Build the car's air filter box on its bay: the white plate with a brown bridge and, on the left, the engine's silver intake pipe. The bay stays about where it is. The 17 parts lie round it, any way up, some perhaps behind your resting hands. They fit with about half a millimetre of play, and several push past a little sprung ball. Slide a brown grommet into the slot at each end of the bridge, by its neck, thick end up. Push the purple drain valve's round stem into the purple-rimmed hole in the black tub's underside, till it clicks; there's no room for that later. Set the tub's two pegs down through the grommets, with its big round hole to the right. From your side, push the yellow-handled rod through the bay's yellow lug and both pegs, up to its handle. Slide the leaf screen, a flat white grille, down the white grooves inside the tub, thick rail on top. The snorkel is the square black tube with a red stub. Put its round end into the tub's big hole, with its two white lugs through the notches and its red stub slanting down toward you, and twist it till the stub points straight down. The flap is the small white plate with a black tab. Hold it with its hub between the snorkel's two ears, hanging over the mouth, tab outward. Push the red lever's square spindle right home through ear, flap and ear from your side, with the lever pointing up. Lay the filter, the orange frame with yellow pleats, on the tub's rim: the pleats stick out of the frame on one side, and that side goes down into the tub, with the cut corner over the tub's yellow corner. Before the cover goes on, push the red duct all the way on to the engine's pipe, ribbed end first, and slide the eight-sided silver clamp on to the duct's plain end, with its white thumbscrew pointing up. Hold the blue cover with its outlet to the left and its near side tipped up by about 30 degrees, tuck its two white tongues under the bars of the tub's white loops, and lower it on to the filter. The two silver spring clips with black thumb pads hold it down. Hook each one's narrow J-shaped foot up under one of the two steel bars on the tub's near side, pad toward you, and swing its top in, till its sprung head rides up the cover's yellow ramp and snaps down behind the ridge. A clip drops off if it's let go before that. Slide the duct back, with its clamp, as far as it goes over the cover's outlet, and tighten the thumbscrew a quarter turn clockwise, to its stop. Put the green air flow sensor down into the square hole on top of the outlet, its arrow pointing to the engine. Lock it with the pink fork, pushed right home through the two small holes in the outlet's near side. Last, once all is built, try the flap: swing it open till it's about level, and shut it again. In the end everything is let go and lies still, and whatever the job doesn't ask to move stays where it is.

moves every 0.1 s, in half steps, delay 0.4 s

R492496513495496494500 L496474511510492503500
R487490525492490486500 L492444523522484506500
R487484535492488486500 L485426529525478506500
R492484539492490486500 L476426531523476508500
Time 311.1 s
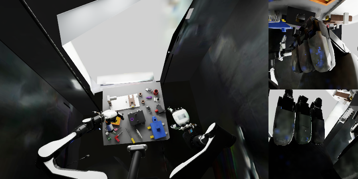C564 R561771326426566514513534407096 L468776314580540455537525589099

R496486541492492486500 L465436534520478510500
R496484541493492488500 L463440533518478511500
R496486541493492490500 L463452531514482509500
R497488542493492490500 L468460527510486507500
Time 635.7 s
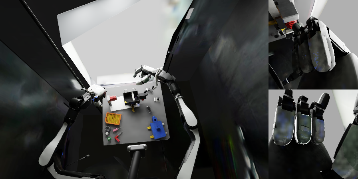C564 R499739385405495470531480407049 L439749350558580482518510598050

R523542470499490466500 L496502498
R524546472501490464500
R521548474501490464500
R518546477499490466500
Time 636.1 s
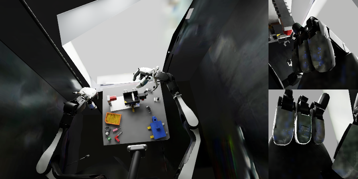C564 R500744380409514462534474409049 L430748347560579489502512599050

R518548481499494466500
R518550484499496466500
R509534488500494477500
R511530494500496480500
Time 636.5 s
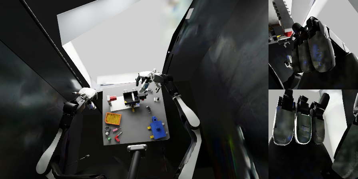C564 R506754375418537457531465412049 L430748347559580490502512599050

R514528499502500479500
R516530501500500477500
R507518500500500487500
R500516500500500490500
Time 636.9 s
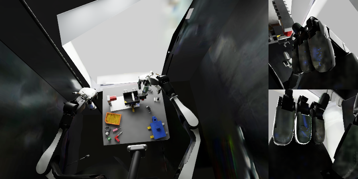C564 R509761373427551455526460412049 L430748347559580490502511599050

R501516502500500487500
R501518502500500487500
R500516500500500490500
R501516502500502490500
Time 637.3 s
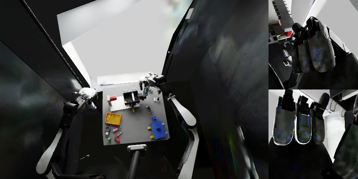C564 R512765374432559456521458411049 L430748347559580490502511599050

R502516503500502487500
R500512500501500492500
R496504498
R497500500
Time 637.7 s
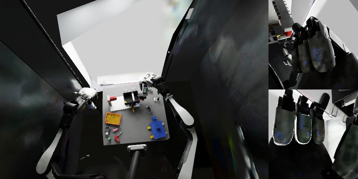C564 R513768374436564458516457411049 L430748347559580490502511599050

hold
hold
hold
hold
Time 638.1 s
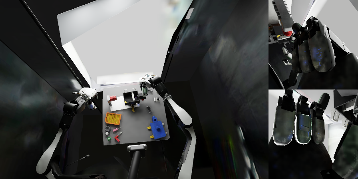C564 R513769374439567458514457411049 L430748347559580490502511599050

R494512492497500500500
R490524487
R492524489
R493522490
R492518493
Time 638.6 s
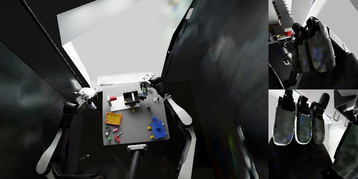C564 R513770374439567458514457411049 L430748347559580490502511599050

R496514495
R496514495
R495514496
R496516495
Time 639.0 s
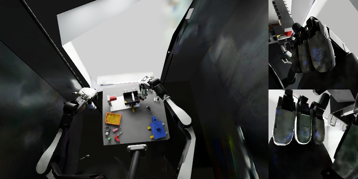C564 R511773373439566457514456411049 L430748347559580490502511599050

R498512497
R499506498
R501500502
R501500502500500500460
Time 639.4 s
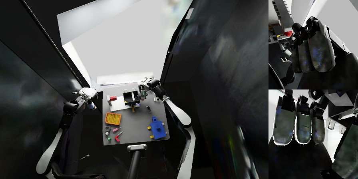C564 R510776372439566457514456411049 L430748347559580490502511599050

R501500502500500500460
R500500500500500500467
R500500500500500500472
R500500500500500500472
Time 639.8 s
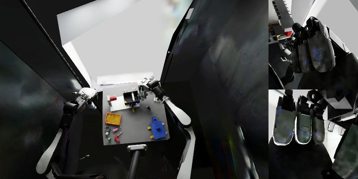C564 R510777372439567457514456411036 L430748347559580490502511599050

R500500500500500500472
hold
hold
hold
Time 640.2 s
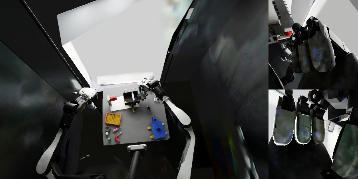C564 R510777372439567457514456411032 L430748347559580490502511599050

hold
R502500499514500502506
R505500496526500505500
R506500495534496505500
R508500497534496505500
R505498496531494504500
R505500496528494504500
R506500498525496503500
R505500496524496502500
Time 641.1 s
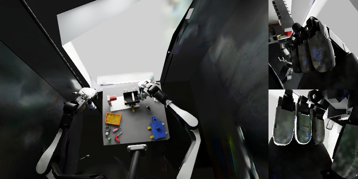C564 R510777371436570469513471405032 L430748347559580490502511599050

R505498496523496500500
R506500495522496499500
R508500497516496498500
R506500498509498498500
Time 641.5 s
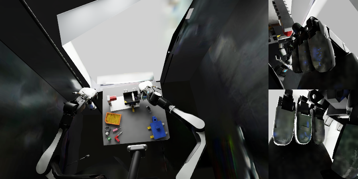C564 R510777371433572482514489402032 L430748347559580490502511599050

R503500500
R500500500
hold
hold
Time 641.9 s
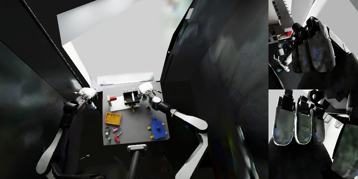C564 R510777371432573490516502401032 L430748347559580490502511599050

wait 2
R501498502502500499527
R501498502503500500527
R500500500500500500518
R502502499500498500512
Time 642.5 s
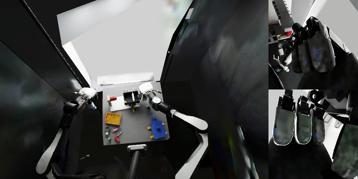C564 R510777371432573491516502401032 L430748347559580490502511599050

R499500498498500501509
R502500499500500500507
R500500500500500500506
R500500500500500500505
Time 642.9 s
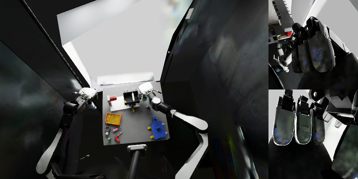C564 R510777371433573491516503401046 L430748347559580490502511599050

R500500500498500501505
R510488500498500501505
R520474500
R529464505
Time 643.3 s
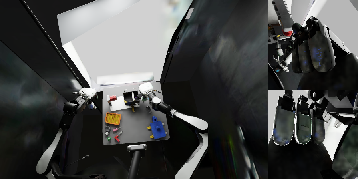C564 R510777371433573491516503401048 L430748347559580490502511599050

R533462507
R522478503
R510492503
hold
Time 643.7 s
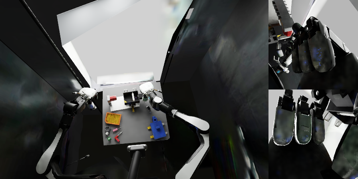C564 R513774371433574490517502401049 L430748347559580490502511599050

R496500498
hold
hold
R510492500500502493500
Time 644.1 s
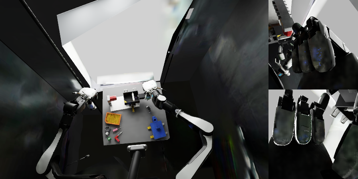C564 R517771372433574491516503401049 L430748347559580490502511599050

R524486502501504484500
R532482503501506482500
R538486501500506480500
R550494500502508476474
R560500500503510470474
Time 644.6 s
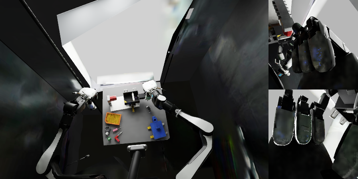C564 R518770371436576491516502401049 L430748347559580490502511599050

R563512497501508469483
R558522494501508469494
R556530495500508467500
R555534496500510467500
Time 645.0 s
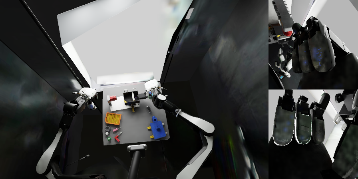C564 R528769371452588495511501401033 L430748347559580490502511599050

R530522497500506480500
R520524497500504483500
R519528498501504482500
R518530497501504482500
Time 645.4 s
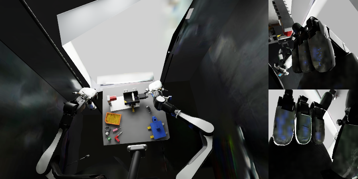C564 R540773371472596498505500400028 L430748347559580490502511599050

R509520496499504488500
R503516498500502490500
R502516499502502489500
R503518498502502489500
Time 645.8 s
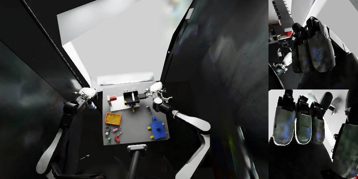C564 R544777371482598500502500400028 L430748347559580490502511599050

R500518497500502490500
R500518497500502490500
R499518498500502490500
R499512498500502493500
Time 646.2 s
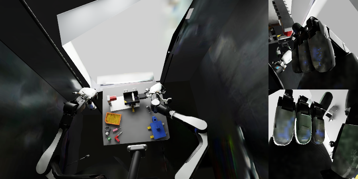C564 R545780370490599501500501400028 L430748347559580490502511599050

R497506500
hold
hold
hold
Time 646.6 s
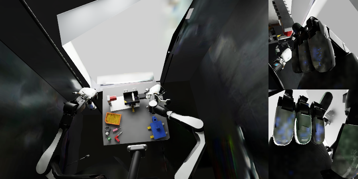C564 R546784370496600501499501400028 L430748347559580490502511599050

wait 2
R497512500500498500500
R494522499
R493526498500496500500
R492520499
R492514499
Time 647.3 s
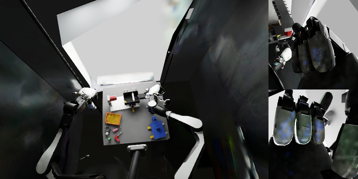C564 R546784370497600501499501400027 L430748347559580490502511599050

R494514499
R493516498
R493516498
R493512500
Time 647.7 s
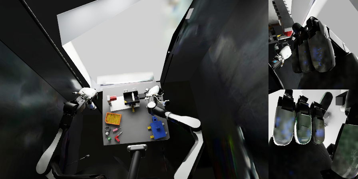C564 R545788370497600501500501400027 L430748347559580490502511599050

R496506501
R497500500
R500498500500500500474
R498500501500500500474
